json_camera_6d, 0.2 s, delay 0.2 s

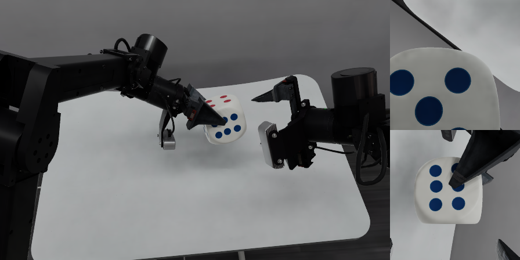R 130 -16 643, -69 -7 72, -26 -90 -34, 83. L 42 -31 707, 88 36 30, -18 -34 92, 73. Camera 714, 0 -55 -83
{"right": {"position": [0.130, -0.016, 0.643], "rotation": [-0.671, 0.425, -0.607, -0.264, -0.903, -0.340], "gripper": 0.083}, "left": {"position": [0.042, -0.031, 0.707], "rotation": [-0.433, 0.871, 0.234, -0.181, -0.338, 0.923], "gripper": 0.073}}

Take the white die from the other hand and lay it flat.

{"right": {"position": [0.128, -0.015, 0.641], "rotation": [-0.661, 0.429, -0.616, -0.268, -0.901, -0.340], "gripper": 0.083}, "left": {"position": [0.044, -0.027, 0.703], "rotation": [-0.435, 0.875, 0.215, -0.173, -0.315, 0.933], "gripper": 0.032}}
